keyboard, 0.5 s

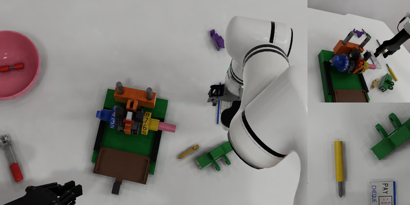R 153 988 313, 0 100 4, -99 -1 10, 53. L -136 864 119, 73 53 43, 68 -60 -42, 15. Camera 1035, 0 95 30, 100 0 0

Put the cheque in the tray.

R> a2 f19 s10 k1 L> x1
